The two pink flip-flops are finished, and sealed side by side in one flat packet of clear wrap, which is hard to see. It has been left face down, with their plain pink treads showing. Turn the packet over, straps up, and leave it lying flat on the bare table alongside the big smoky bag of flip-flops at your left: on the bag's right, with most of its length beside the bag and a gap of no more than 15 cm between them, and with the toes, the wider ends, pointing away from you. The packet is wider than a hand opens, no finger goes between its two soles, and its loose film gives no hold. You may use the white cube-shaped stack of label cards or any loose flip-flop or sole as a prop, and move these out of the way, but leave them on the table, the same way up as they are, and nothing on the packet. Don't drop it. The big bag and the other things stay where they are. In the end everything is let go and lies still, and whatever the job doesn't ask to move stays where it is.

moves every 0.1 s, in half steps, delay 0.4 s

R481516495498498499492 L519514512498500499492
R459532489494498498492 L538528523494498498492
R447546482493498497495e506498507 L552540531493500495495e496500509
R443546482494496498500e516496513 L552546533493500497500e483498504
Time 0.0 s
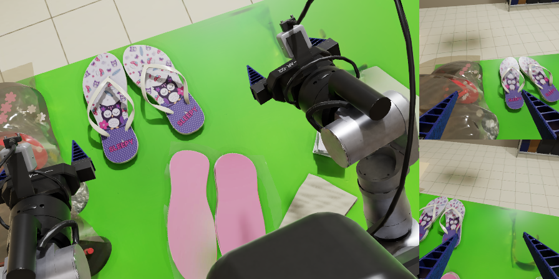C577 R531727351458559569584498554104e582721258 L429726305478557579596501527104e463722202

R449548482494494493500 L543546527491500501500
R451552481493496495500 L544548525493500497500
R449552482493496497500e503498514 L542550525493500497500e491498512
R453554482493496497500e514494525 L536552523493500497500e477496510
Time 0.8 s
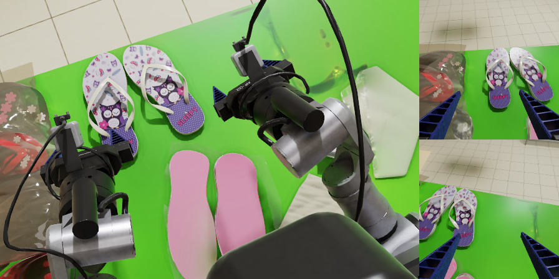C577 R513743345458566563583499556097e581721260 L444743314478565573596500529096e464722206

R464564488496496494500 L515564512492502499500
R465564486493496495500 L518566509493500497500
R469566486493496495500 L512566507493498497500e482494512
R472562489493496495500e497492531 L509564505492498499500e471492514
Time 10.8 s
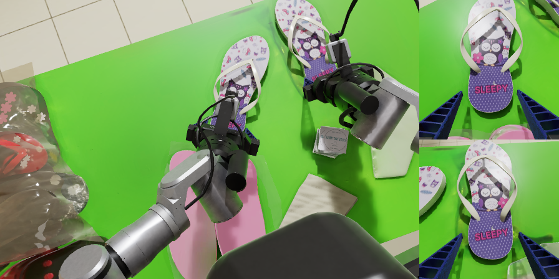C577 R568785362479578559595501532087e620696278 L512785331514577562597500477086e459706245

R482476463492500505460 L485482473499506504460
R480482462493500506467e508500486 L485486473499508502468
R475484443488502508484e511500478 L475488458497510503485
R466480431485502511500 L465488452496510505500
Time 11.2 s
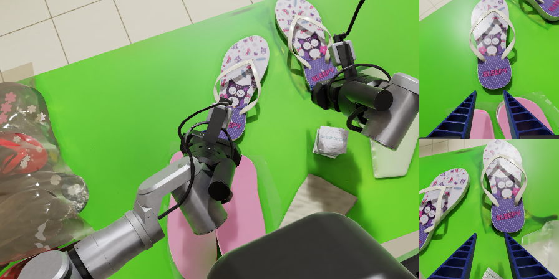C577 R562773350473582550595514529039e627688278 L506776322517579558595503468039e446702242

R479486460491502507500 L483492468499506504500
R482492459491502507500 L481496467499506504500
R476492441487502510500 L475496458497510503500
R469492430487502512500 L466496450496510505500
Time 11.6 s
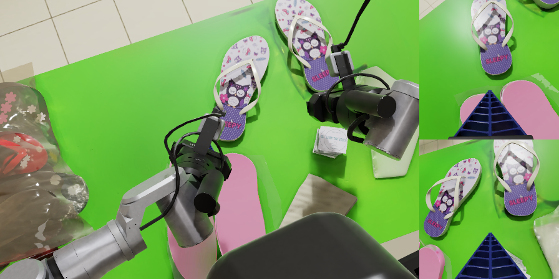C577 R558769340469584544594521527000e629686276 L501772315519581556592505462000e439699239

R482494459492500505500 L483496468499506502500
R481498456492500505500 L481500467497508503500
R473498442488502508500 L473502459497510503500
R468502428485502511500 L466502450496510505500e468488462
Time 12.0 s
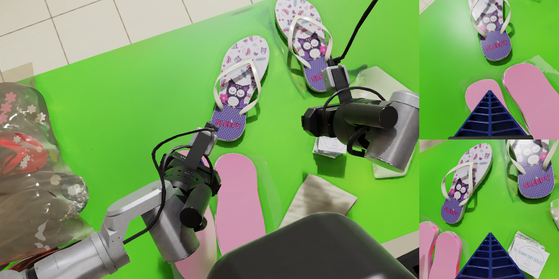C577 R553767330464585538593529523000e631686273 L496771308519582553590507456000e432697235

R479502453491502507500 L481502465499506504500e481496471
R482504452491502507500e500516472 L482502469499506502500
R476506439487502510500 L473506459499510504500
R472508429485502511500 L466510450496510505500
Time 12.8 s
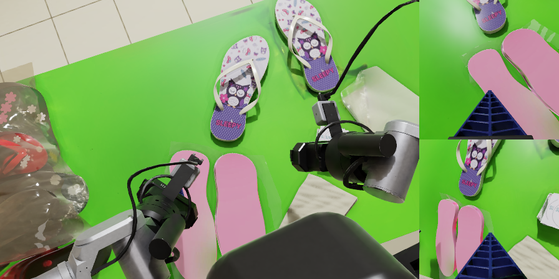C577 R544767310456586527590541516000e632689265 L487772294521585549584510446000e422692225

R483512455491502507500 L483510472497506503500
R489518457492502505500 L485510477499506502500
R488522454491502507500 L485512477499506502500e492498476
R491526451489502506500 L482516474497506503500
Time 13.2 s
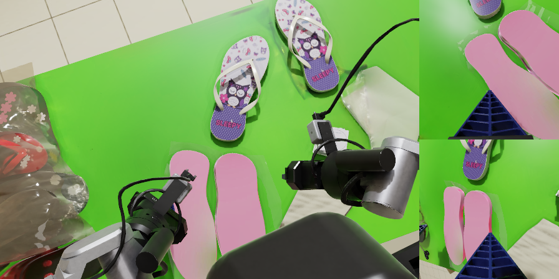C577 R539770298450584519587549511000e631691260 L482774285522587545580511441000e418689220

R493520463492502505500 L488510482
R494514472494500504500 L490508487
R498514478494500504500 L493510491499502502500
R500514483494502504500 L494510493
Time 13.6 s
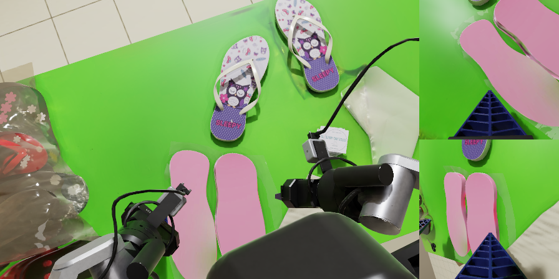C577 R536774288446583515584554506000e631693255 L479776280522588543577512437000e416687216

R501516485e497506486 L491510495
R501512487497500501500e497506486 L493508495499502502500
R502510490497500501500 L493506495
R501510492497502501500 L495506496
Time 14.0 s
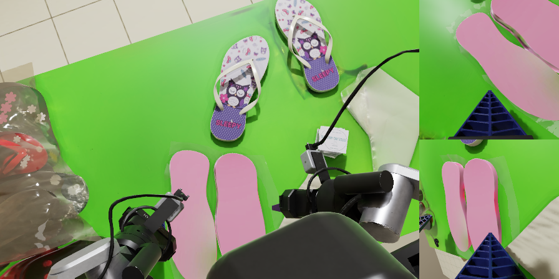C577 R535777283443581511582557504000e631694253 L478778278522588542576511436000e415687215

R500508489497502503500 L495506496
R500508489 L495506496499502502500
R503508493 L494504498
R501504496
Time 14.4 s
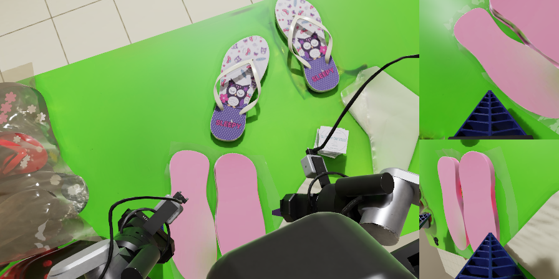C577 R535779281442581510582558503000e630694251 L477780277522588541575512435000e415687214

hold
hold
hold
hold
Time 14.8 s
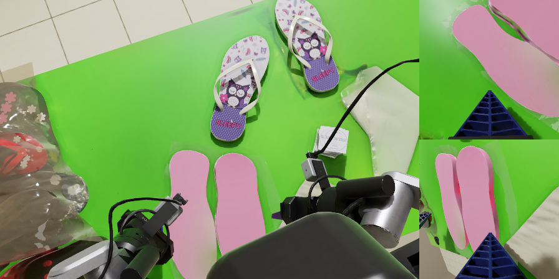C577 R535780280441581509581559501000e630695251 L476781276522588541574512434000e416687214

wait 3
R499528504 L504526501
R497556507 L505552504
R496554505 L507552498
R493538502 L503540499
R492524499 L506528500
R492518499 L507522498
R487510501 L511512500
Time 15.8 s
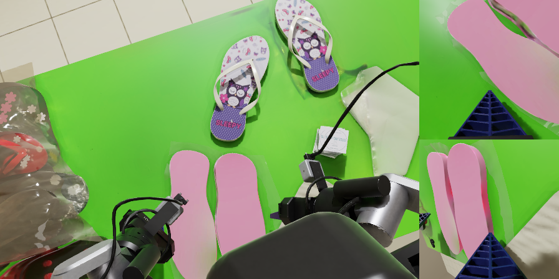C577 R535786280441580509581559501000e628697251 L476785277522588541574512434000e417690214

R482504502 L515508499
R480500501 L513504501
R481500499 L504502500
R485486501498498506500
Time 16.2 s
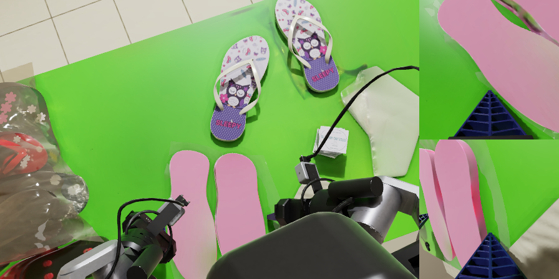C577 R534792280442581509581559501000e626700251 L477792277522589541574512434000e419693214

R491472501496498509500 L506500500
R494456504498498516514 L507498498
R490446503498498523508 L507498498
R489442500496498526510 L509498499
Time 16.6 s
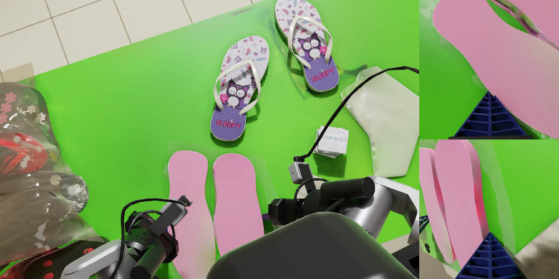C577 R531793280442581509581558501000e623702251 L478793277522589541574512434000e420694215

R485438499497496531505 L511498500
R480440501497496531512 L511498500
R487464501499498519509e506492496 L511498500
R484458502498498523505e500512461 L510498502
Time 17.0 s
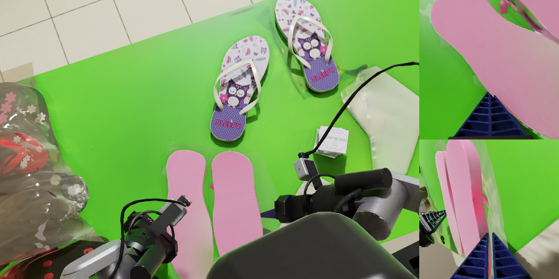C577 R531786281434575507575566500008e628697256 L477793277521589541574513434000e420694215

R472446500495498530507 L510498502
R466442506496498533507 L510498502
R458446503496498533500 L510498502
R456452502496498533500 L510498502
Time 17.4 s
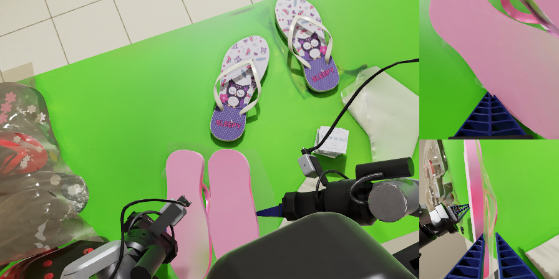C577 R527774280419559503559581502018e631691260 L477793277521589541574513434000e420694215

R454458502498498533500 L508498501
R456464502499496532500 L506498500
R460472504499496525500 L506498500
R464476505498498521500 L504498500
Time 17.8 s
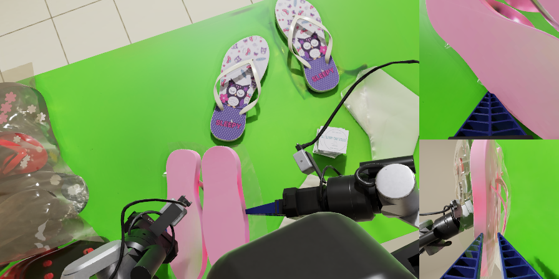C577 R520763280408539499539592500025e628697252 L477793277521589541574513434000e420695215

R481480504498500510500
R499482502
R499480502501498487520
R492480499500496477520e535468533 L494502500
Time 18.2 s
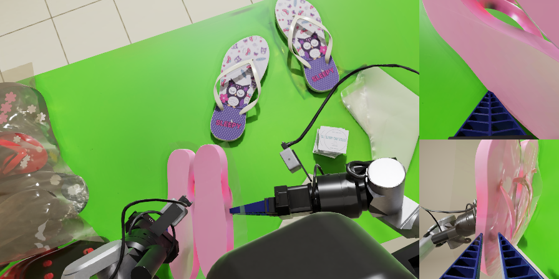C577 R511755280402518496518598500026e621705249 L478793277522589541574512434000e420695215

R489482496502494473513e535460554 L492502499
R493492497501494470500 L494502500
R489506496502492467500 L494502500
R482514495502492467500 L494502500
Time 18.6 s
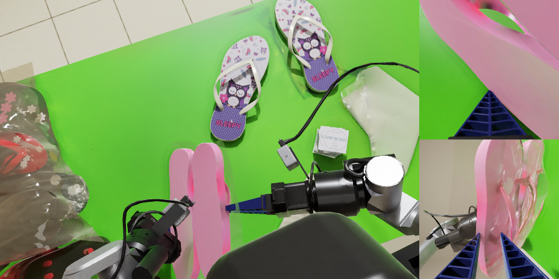C577 R510753281403523496523597498039e622703252 L479792277523588541574512434000e421695215

R482514491500492472493 L492502499
R488510493500494483493e483498538 L492502499
R486514497502494479495e475520516 L494502500
R484522498499498470491 L494502500
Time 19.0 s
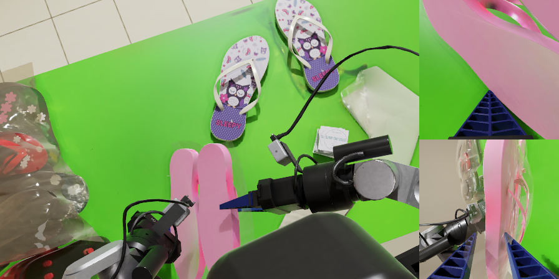C577 R509755281412546494546589499046e627694267 L479792277523588541574512434000e421695215

R478516502501496470491 L494502500
R485514501499496474482 L487480501500496500500
R491514501499496476485 L481456505500492500500
R496508499499496487474 L472438511502490501500
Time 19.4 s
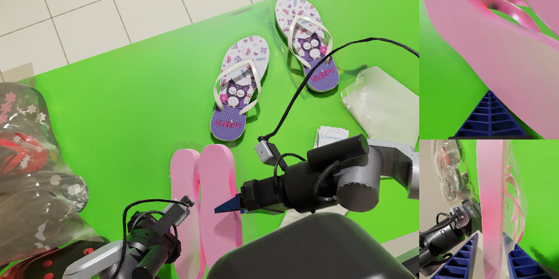C577 R508759280421560490560580500040e624693277 L479792277523588541574512434000e421695215

R497500501501498496480 L470432510502490501500e476468484
R502502501501500498484 L469432509502490501500
R498478512501496496487 L458424509500486500500
R494456521504490495488 L442416512499484502500
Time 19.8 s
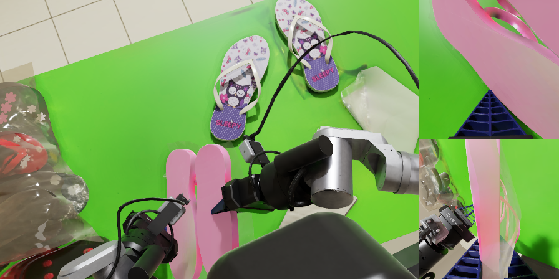C577 R505763280435575488576565500020e615699281 L478789277522589541576511436000e419693214

R481428544508486497488 L430416516501484503500
R473412558508482495488 L427422512502484501500
R464414576511482494490 L417430511502484501500
R462424582509482493490e429468567 L410436510502484501500
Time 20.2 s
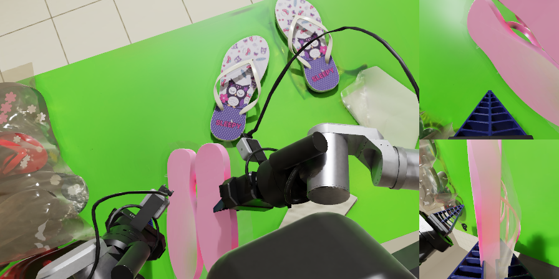C577 R505761281438578487578563502013e612698285 L470773278518589543582511444000e413683211

R462442575505488493490e431478551 L415450510501486503540
R465456568502494494490 L424462509501488503540
R471466558500496494490 L433470506501490503529e496466471
R480474541 L451480505501492503510e500480478
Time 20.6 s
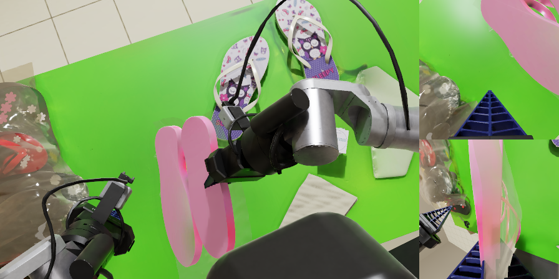C577 R500746293444581483580558515013e603691298 L455758280513589545588510454000e407668206

R484482530501502498490 L459488501502494501500
R487490523499502497490 L460490499500494500500
R485488522499502497490 L458490499499494502500
R491490518497502497490 L467490502
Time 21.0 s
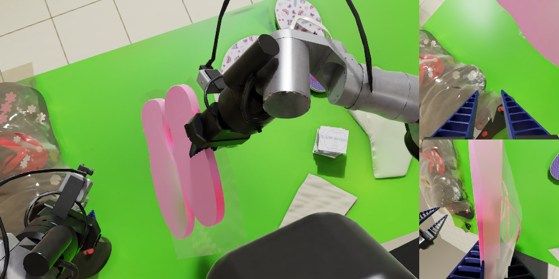C577 R494738305449584482582554520015e591687306 L441751281509588546591511461039e406658200

R491492513 L473492503501496503500
R493494512 L478492502
R495492509 L480494503
R495492507499500497490 L480494501
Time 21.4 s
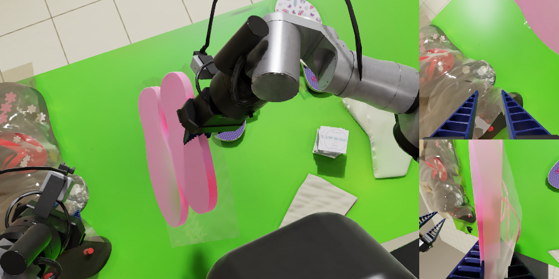C577 R492737310450585482583553519015e587685308 L435749281508588546593511464039e406655198

R493492506 L482494502500496500500
R493494508 L482494502
R493494506 L482494502
R497494503 L487494501
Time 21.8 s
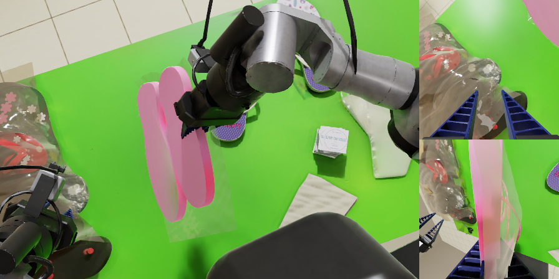C577 R491736312451585481584552518015e585684309 L431748281506588547593512465039e406653197

R498496499 L491496501
L495498502
L495498502
L496498500
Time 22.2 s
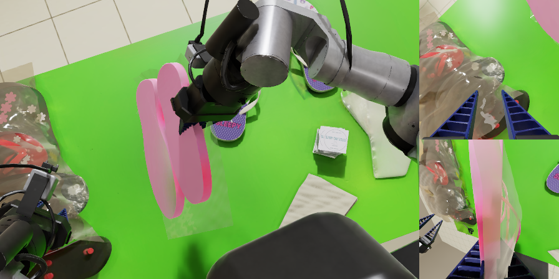C577 R490735314452586481584551517015e583683310 L429748281506588547594511466039e406652196

L496498500
L496498500
L496498500
L496498500
L496498500
L496498500
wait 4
R500500500487526495490
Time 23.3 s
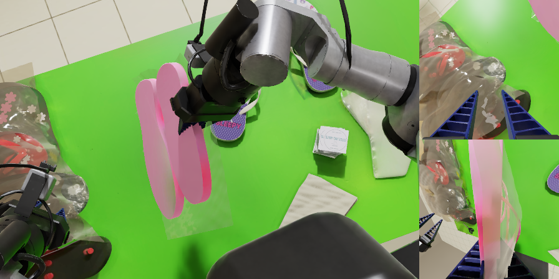C577 R490735314452586481584551518015e583683310 L428747281506588547594512467039e406652196

R500500500472550489490
R501502503459572484490
R499502502451588481490
R500502500450592481490
R500502500448592480490
R502502501448592480490e505530481
R500502500450592481490e504534478
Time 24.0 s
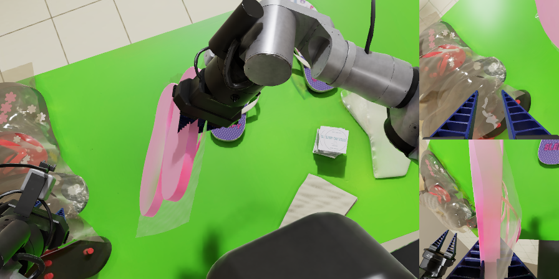C577 R490735314452586481586541469015e584685309 L428747281506588547594512467039e406652196

R500500496447592482490
R499500497448592480490
R501500498450592481490
R499500497450590481490
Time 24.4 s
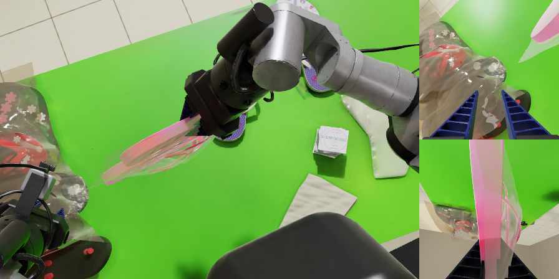C577 R490735314452586481552511415015e586688307 L428747281506588547594512467039e406652196

R499502497451584481490e484530481
R499500497455580483490e479530481
R481520499469548497490
R464542505484516507490
